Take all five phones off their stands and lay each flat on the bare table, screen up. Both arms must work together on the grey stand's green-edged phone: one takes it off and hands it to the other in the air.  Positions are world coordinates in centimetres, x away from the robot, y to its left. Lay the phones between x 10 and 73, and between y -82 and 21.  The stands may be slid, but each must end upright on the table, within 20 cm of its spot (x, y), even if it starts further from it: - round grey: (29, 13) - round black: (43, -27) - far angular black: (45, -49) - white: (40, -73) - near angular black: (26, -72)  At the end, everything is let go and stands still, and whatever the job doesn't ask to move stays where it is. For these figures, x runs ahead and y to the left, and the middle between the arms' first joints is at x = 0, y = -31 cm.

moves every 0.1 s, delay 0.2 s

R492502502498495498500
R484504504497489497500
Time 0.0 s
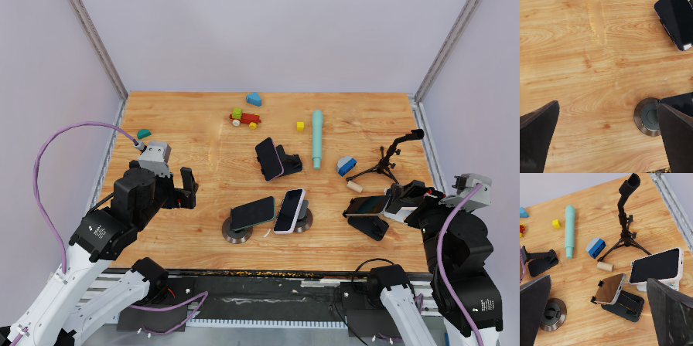C560 R581659332516518597595525480091 L447677350523546586597494477091

R475507506495483494500
R468509508493478492500
R464511509492476490500
R464511508492476489500
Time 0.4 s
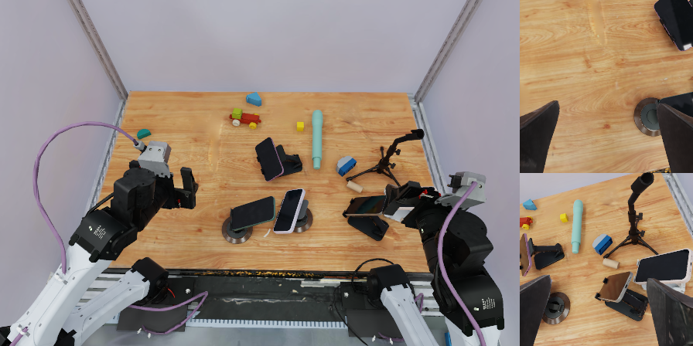C560 R577660333506519598597523489091 L447677350523546586597494477091

R466510507493478488500
R471508507494481488500
R471506507495480488500
R466505506496477489500
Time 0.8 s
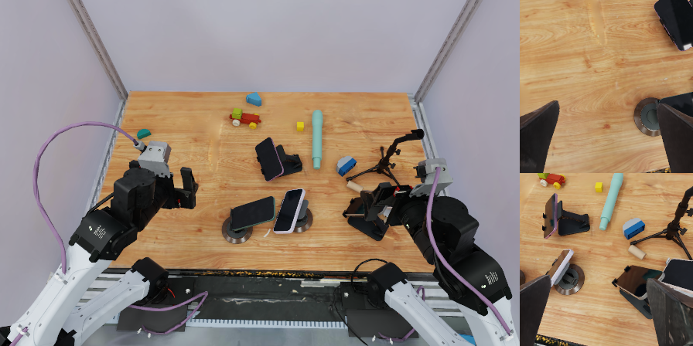C560 R564664336480529594597516516091 L447677350523546586597494477091

R462504504496475490500
R458503503497473490500
R457501503497473491500
R457500504498474491500
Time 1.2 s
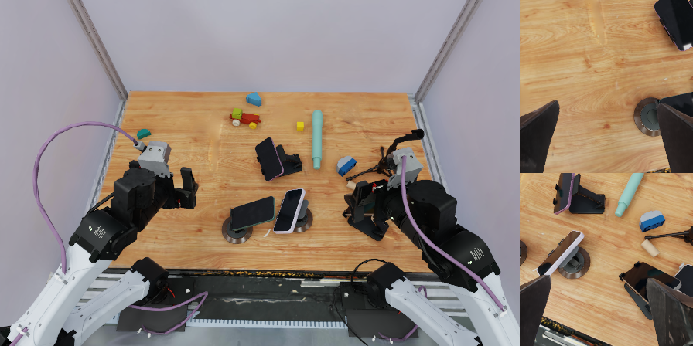C560 R554669338465541585594508534091 L447677350523546586597494477091

R457500504499474492500
R455499504499473493500
R455498505500473493500
R454496505500473494500
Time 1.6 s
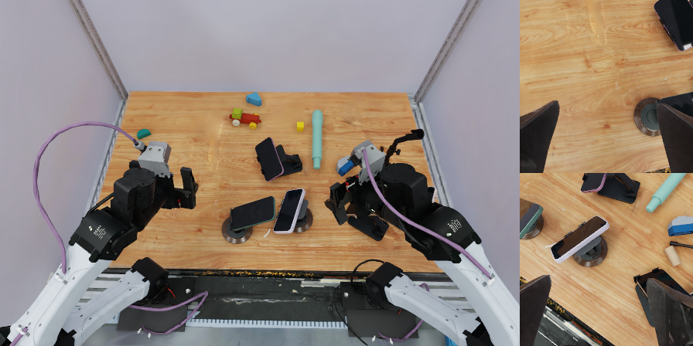C560 R542674339451553570583503556091 L447678350523546586597494477091

R453497505501472495500
R453498504501472495500
R453498503501472496500
R452498503501471496500
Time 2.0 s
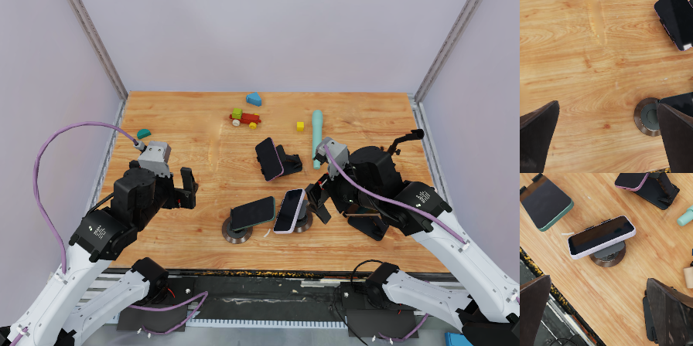C560 R529678340441563551567501574091 L447678350523546586597494477091

R453500502501471496500
R454501501501471497500
R456506500500472496500
R461509498499473496500
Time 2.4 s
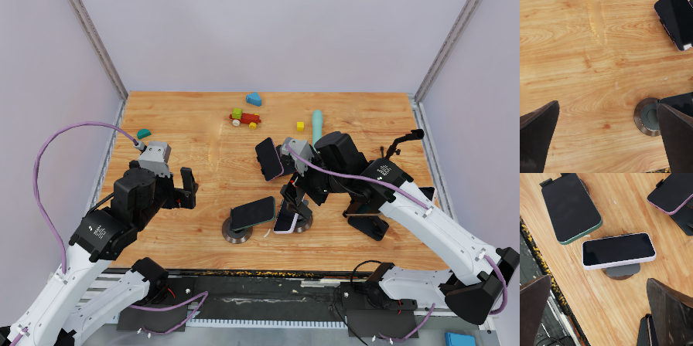C560 R515682342436570532546502589091 L447678350523546586597494477091

R472507497499479497500
R479507495499482498500
R484505493499484499500
R484505493499485499500
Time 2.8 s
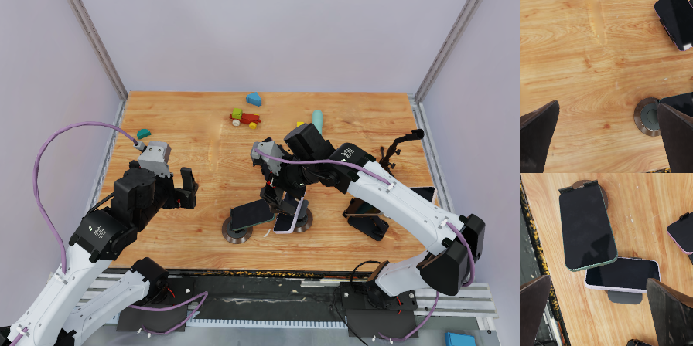C560 R504687343435575515526503596091 L447678350523546586597494477091

R486505494499487499500
R490503494500489499500
R492501494500491500500
R492500494500492501500
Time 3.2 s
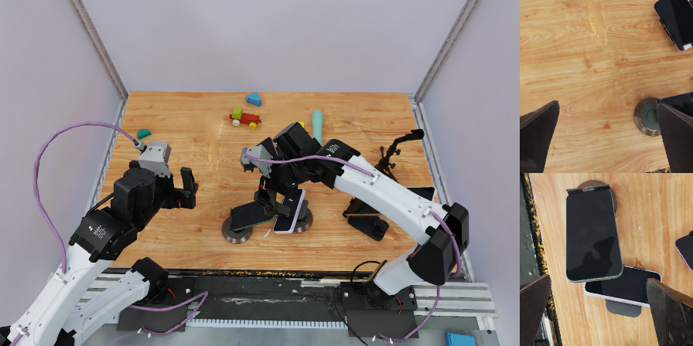C560 R500691343436577507516504599091 L447678350523546586597494477091

R492501495499492501500
R491502495499492500500
R491502496499492500500
R493499495500493501500
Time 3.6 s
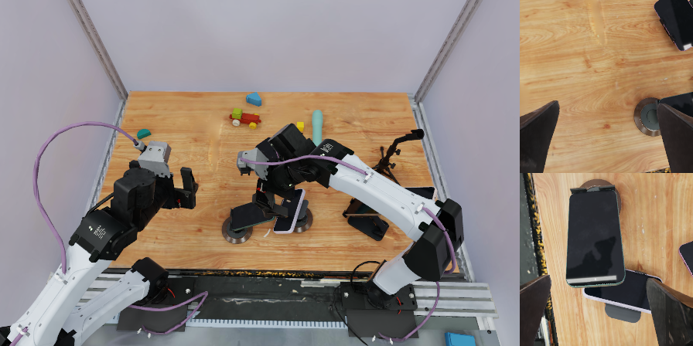C560 R499693343437578503512505599091 L447678350523546586597494477091

R495497494500494501500
R497495494500495502500
R497495494500496502500
R497495495500496502500
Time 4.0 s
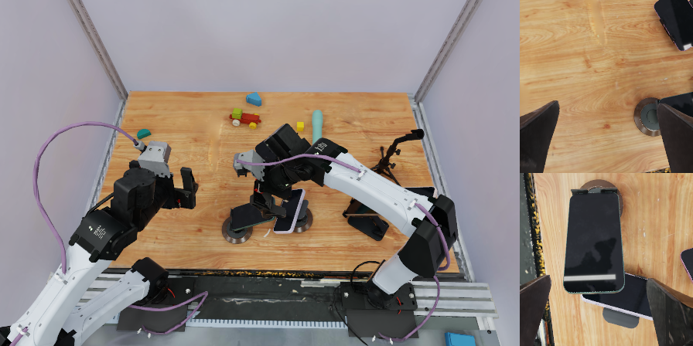C560 R497694343438578501509505599091 L447678350523546586597494477091

R498495495500496501500
R498495496500497501500
R499496497
R499498498
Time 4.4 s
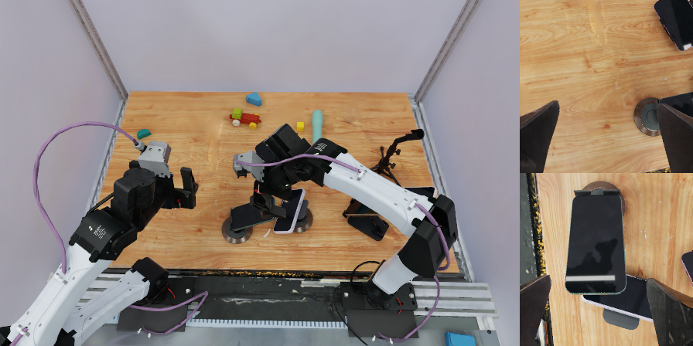C560 R497694342437578500506505600091 L447678350523546586597494477091

hold
hold
hold
hold
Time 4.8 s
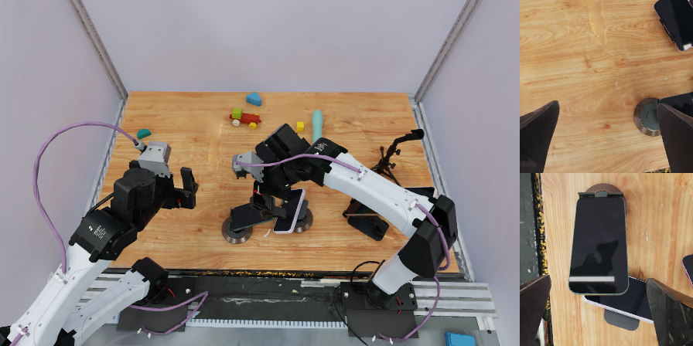C560 R496693341437577499505505600091 L447678350523546586597494477091

hold
R500510499500499501500
R500521498501497501500
R500530497501496501500
R499533498501497501500
R496524501502498503500
R494518503503499504500
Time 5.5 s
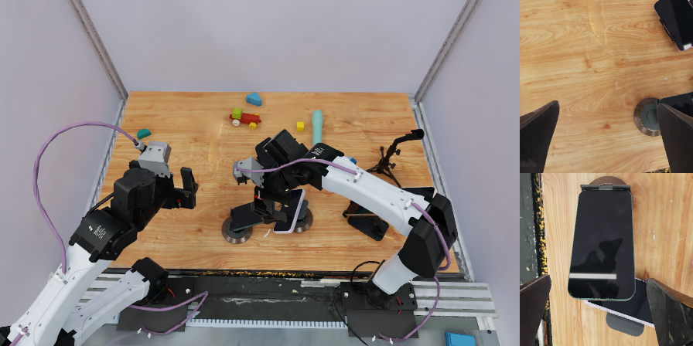C560 R497700340438579496503508600091 L447678350523546586597494477091

R495510503503499504500
R496506502503499503500
R497502501502499503494
R498502501502499502494
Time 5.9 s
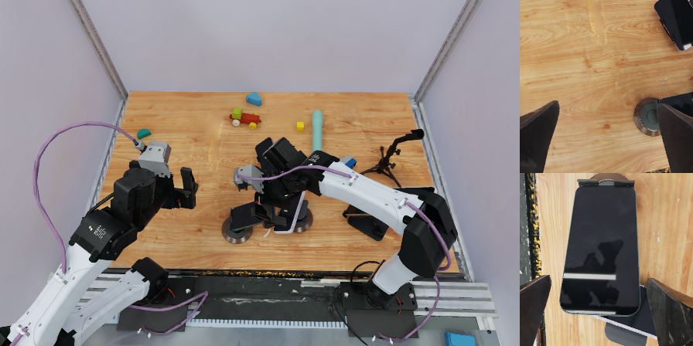C560 R497705340438578496502507600091 L447678350523546586597494477091

R499503500501500502491
R500503500501500501495
R500502500501500501492
R500499500501500501495
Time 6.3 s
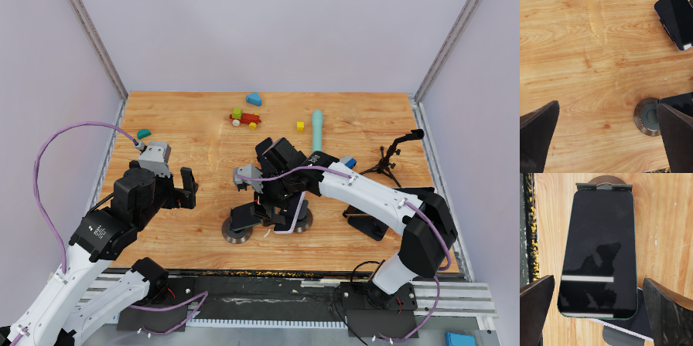C560 R496706340437578496501506600083 L447678350523546586597494477091

R500498500501500501470
R500498500501500501473
R500499500500500500480
R500499500500500500480
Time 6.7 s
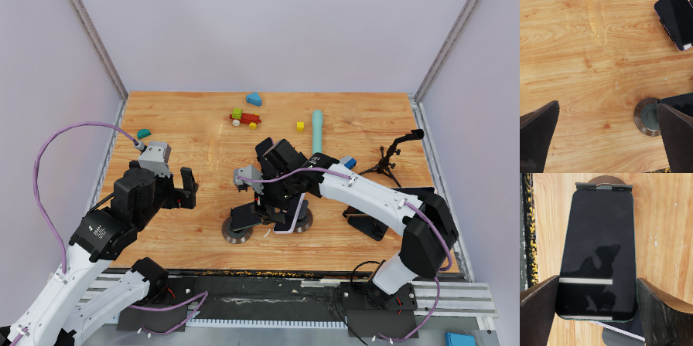C560 R496706340436577497501505600071 L447678350523546586597494477091

R500499500500500500480
hold
R504496500
R508493500
R513489500
R517486500
R516479501500500502490
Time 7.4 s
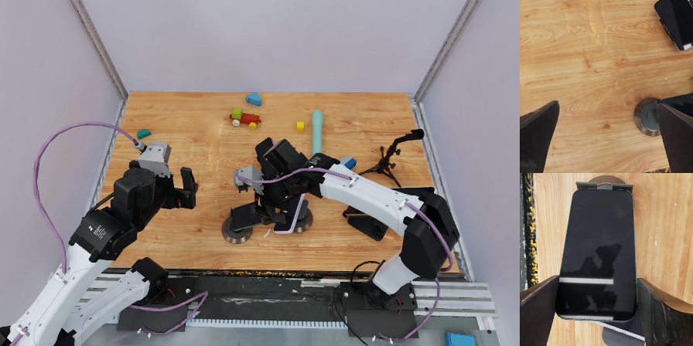C560 R497706340437577497501505600071 L447678350523546586597494477091

R513474502500501505490
R507468502500501508490
R501462502500500511490
R498467503500500510490
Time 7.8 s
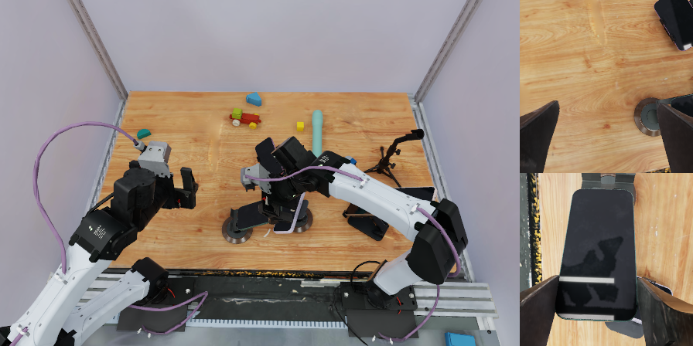C560 R501702339436577497501505600071 L447678350523546586597494477091

R497476504500500507490
R498485503499500504490
R499490503
R499490504
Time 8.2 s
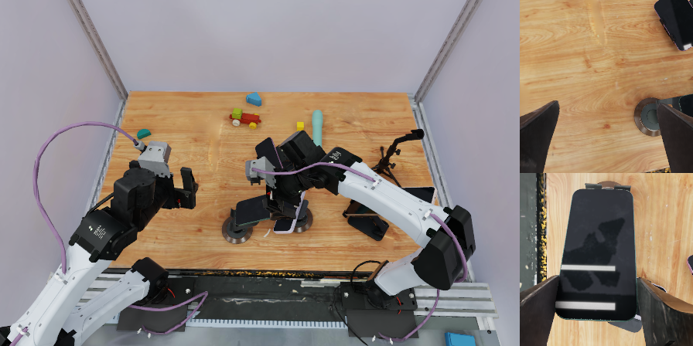C560 R501695339431572497500504600071 L447678350523546586597494477091

R498491505
R498492505
R498497503
hold
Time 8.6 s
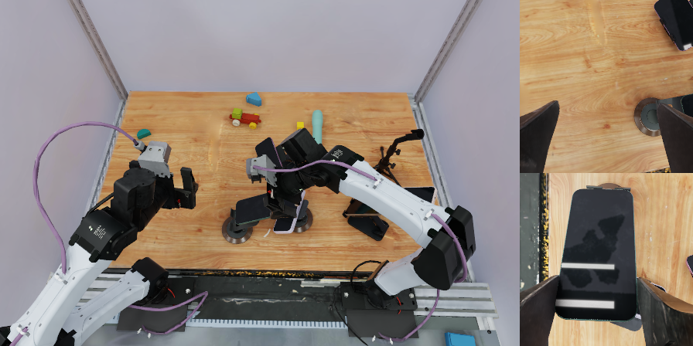C560 R501693340430571497500504600071 L447678350523546586597494477091

R500503500
R500503500
R500503501
R500502501
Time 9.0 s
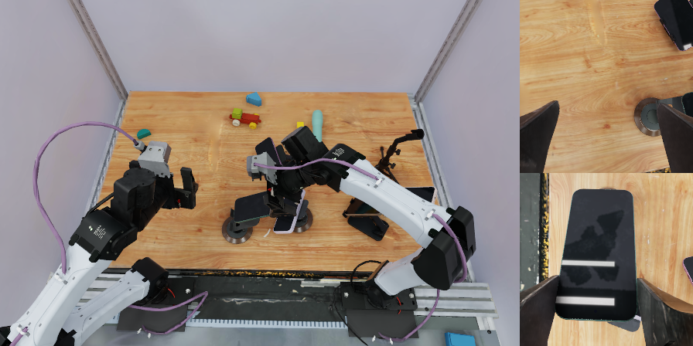C560 R501692340429570497500505600071 L447678350523546586597494477091

hold
hold
hold
hold
R496493507503505503490 L491496502496496498500
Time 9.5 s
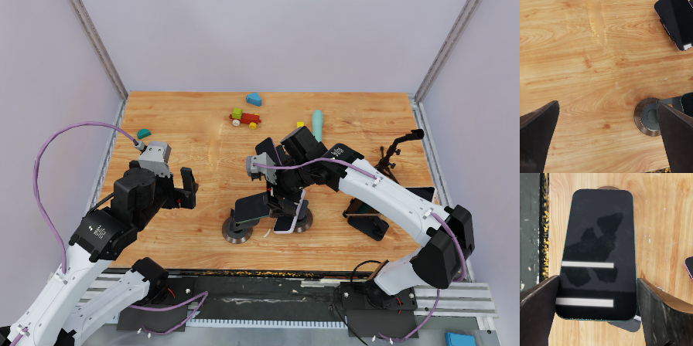C560 R501693340430571496500505600071 L447678350523546586597494477091

R491487513504509506490 L483492504493492496500
R483485523507515510490 L477487509488487493500
R477484532510520513490 L478482511486486490500
R471490537513524514490 L486486514484487487500
R469496538514526514490 L491493515483487486500
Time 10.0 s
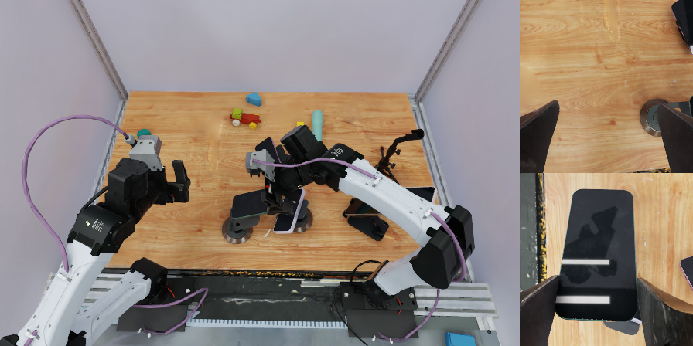C560 R499692343427568502506504600071 L440676353514552584599491489091

R466501538514526513490 L499500517482487486500
R464502540515526514490 L503503519483485486500
R463504542516527514490 L508508521483484487500
R463510542516528514490 L510511522483482487500
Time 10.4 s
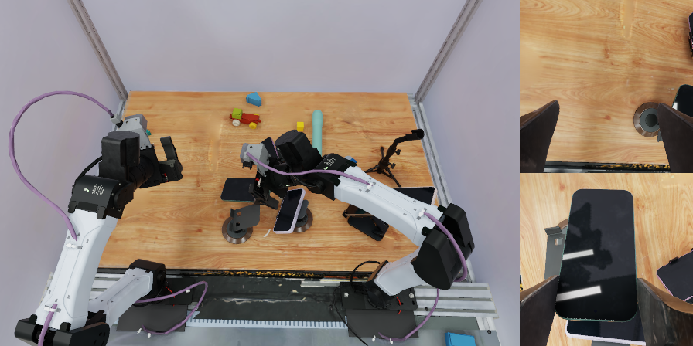C560 R492693352424561522525496597071 L436675360507565575598482507091

R463511538516529513490 L514516522483481488500
R462508535516529514490 L519518521484480490500
R462505527517529515490 L522520518485480492500
R465502521517528515490 L522520515487482493500
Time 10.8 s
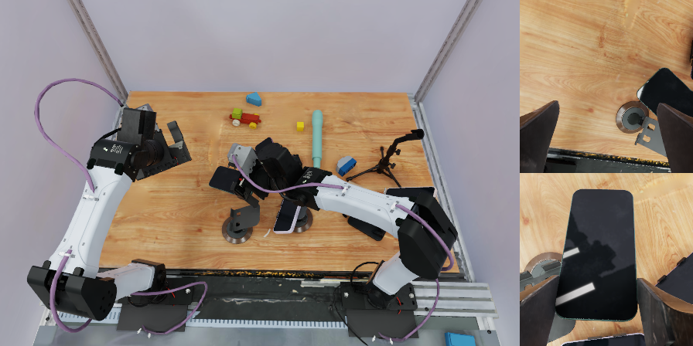C560 R482701360428554543543488589071 L440683368504580560594476526091

R475496516514524514490 L514513510491484495500
R481493512513521513490 L510508508493486496500
R486489510512520513490 L510504508495488497500
R487490507511518512490 L510504508495489498500
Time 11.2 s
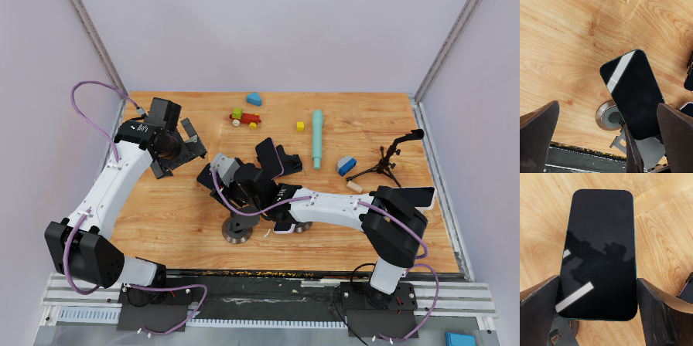C560 R471708363434546559557481580071 L447692372501588547588477542091

R488492503509516511490 L509506506495491499500
R492491503507513510490 L505503504496492500500
R495488504507512510490 L504500503498493500500
R495486504507512510490 L503498503498494500500
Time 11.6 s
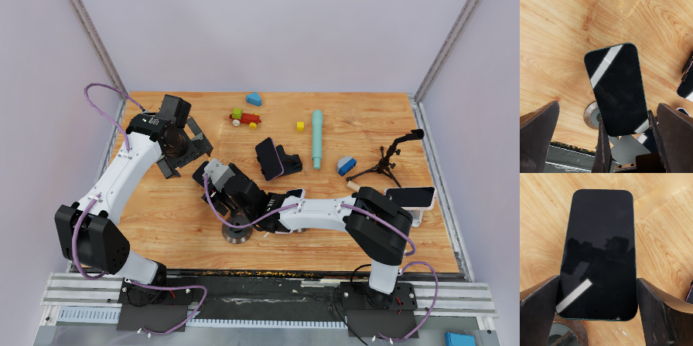C560 R467711363438540568565478573071 L450695375500591541584478550091

R494487502507512510490 L503499503498494500500
R493490499506511509490 L504500504498494500500
R493491499506511509490 L504501504498495500500
R495487502506510509490 L503499502498496501500
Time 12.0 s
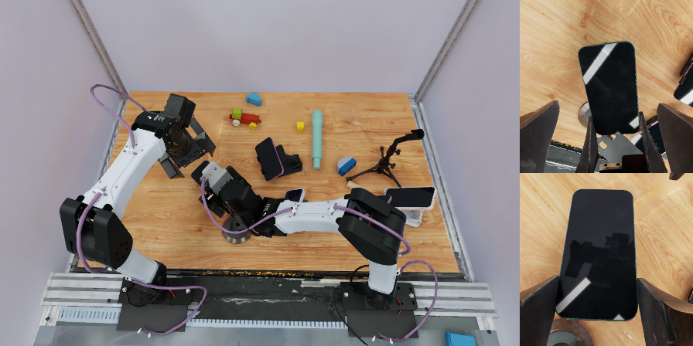C560 R465711363441537572569477569071 L452697375499592538582478554091

R497484504506509509490 L501497502499496501500
R499481505505508509490 L500495501500497501500
R499480505505508509490 L499494500
R499481504505507509490 L498494500
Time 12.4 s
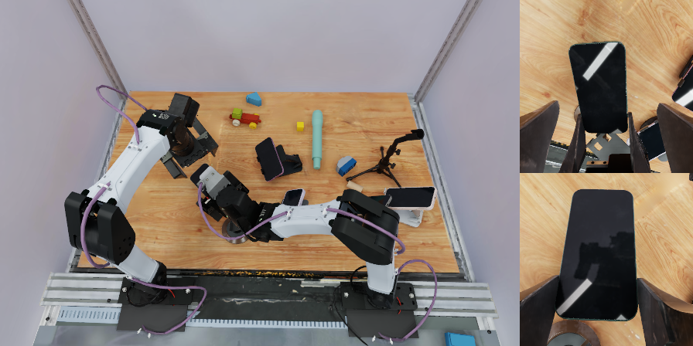C560 R464714362442536573570476567071 L453698376499593536580479556091

R499481504504507509490 L498494500
R499483503504506508490 L498495500
R500487503503505506490 L499498500
R501491502502504504490
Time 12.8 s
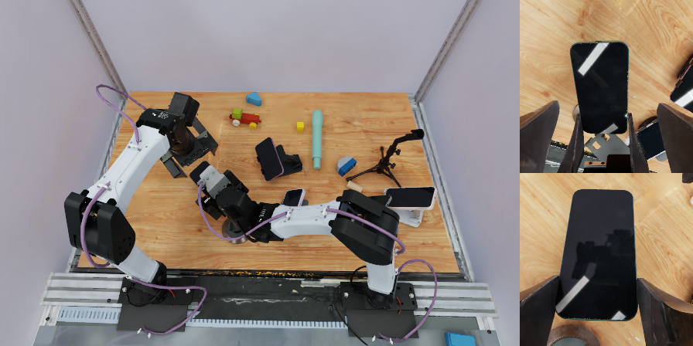C560 R464712362443533575573477565071 L453697376498593537580479557091

R502494502501503502490
R502497501
hold
hold
